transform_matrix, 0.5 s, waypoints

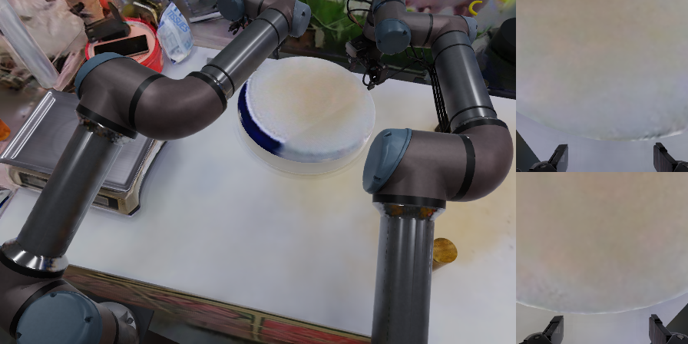R 861 -129 46, 1 -1 -100, 73 68 0, 88. L 850 177 53, -7 -8 -99, -76 65 0, 87. Camera 2 22 851, 49 10 -86, 22 -98 2
right matrix: -0.679 0.734 0.007 0.861 0.734 0.679 -0.011 -0.129 -0.013 -0.003 -1.000 0.046; gripper: 0.088
left matrix: -0.649 -0.758 -0.069 0.850 -0.753 0.652 -0.083 0.177 0.108 -0.001 -0.994 0.053; gripper: 0.087

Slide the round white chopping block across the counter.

right matrix: -0.681 0.731 -0.036 0.857 0.730 0.682 0.040 -0.125 0.054 0.001 -0.999 0.023
left matrix: -0.644 -0.758 -0.105 0.839 -0.747 0.653 -0.124 0.182 0.163 -0.001 -0.987 0.027; gripper: 0.088
